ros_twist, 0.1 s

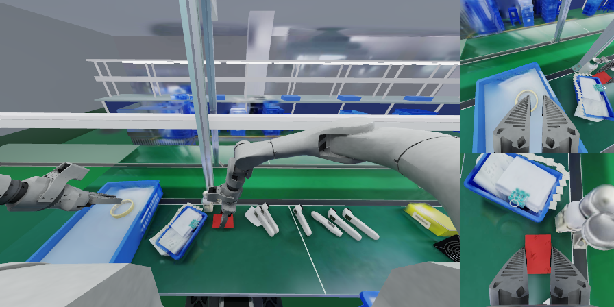R 248 63 23, 0 21 -98, 100 2 1, 65. L 233 500 194, 54 -20 -82, -35 -94 -1, 32. Base. Camera -115 26 642, 84 0 -54, 0 -100 0

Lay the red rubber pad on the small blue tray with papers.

right_twist: {linear: {x: -0.074, y: 0.038, z: 0.101}, angular: {x: 0.02, y: 0.10, z: -0.04}}
right_gripper: {position: 0.063}
left_twist: {linear: {x: 0.000, y: 0.000, z: 0.000}, angular: {x: 0.00, y: 0.00, z: 0.00}}
left_gripper: {position: 0.034}
cmd_vel: {linear: {x: 0.000, y: 0.000}, angular: {z: 0.00}}
